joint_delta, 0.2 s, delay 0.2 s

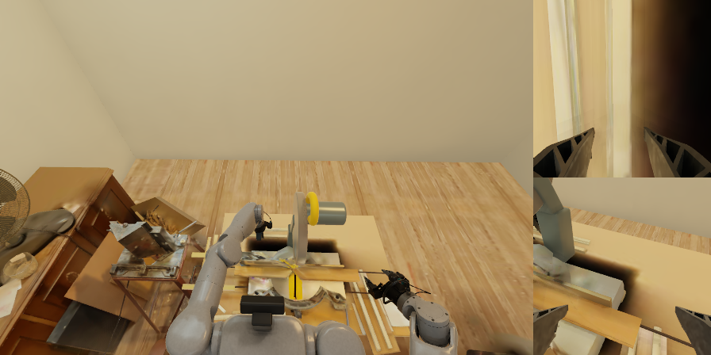R joints 14 57 -8 -127 53 33 49, 249 -419 299, 76 25 -60, 33 -94 2, 78. L joints 13 -94 47 -20 -57 12 -57, 556 46 19, 6 -15 -99, -100 1 -7, 36. Camera -80 -26 1239, 66 4 -75, 3 -100 -2

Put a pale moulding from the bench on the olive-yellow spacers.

L521484506542501489489501
